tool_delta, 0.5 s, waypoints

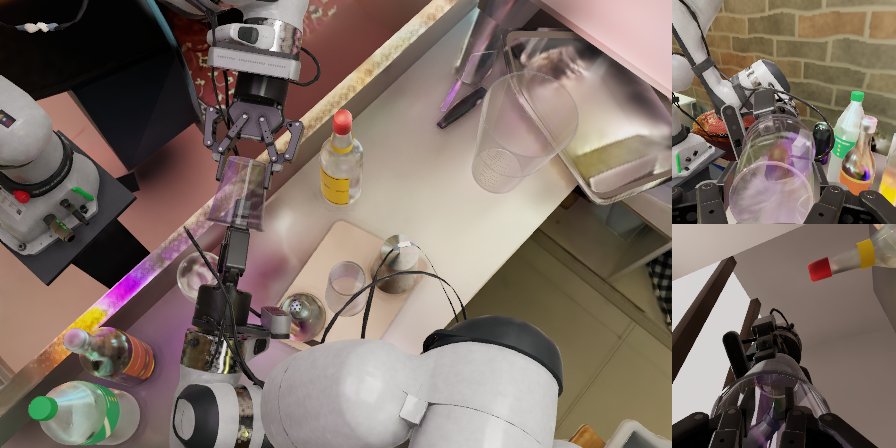R -134 863 317, 18 -25 95, -25 92 29, 29. L -131 854 355, -18 25 -95, -98 0 18, 65. Camera 1213, 0 95 32, 100 0 0

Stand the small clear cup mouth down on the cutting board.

R495506438495501500499 L502501499501499500499
